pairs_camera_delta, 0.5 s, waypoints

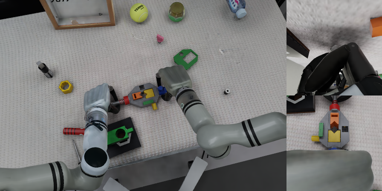R 61 -16 805, -48 42 77, -29 -91 31, 27, tips -16 96 110, -32 120 134, -29 87 77, -41 86 60, -60 81 54. L -84 25 791, 68 12 72, -29 -86 41, 12, tips 14 97 105, 40 109 135, 36 84 80, 49 85 63, 64 81 53. Camera 770, 0 -32 -95

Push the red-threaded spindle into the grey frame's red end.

R: position x=+0 y=+0 z=+0 rotation rx=+0.1 ry=+0.1 rz=+0.5 grip=-27 thumb thumb_x=+0 thumb_y=+0 thumb_z=+0 | L: position x=+14 y=-3 z=+1 rotation rx=-1.3 ry=+0.1 rz=-0.2 grip=-12 thumb thumb_x=+0 thumb_y=+0 thumb_z=+1 index index_x=+0 index_y=+0 index_z=+0
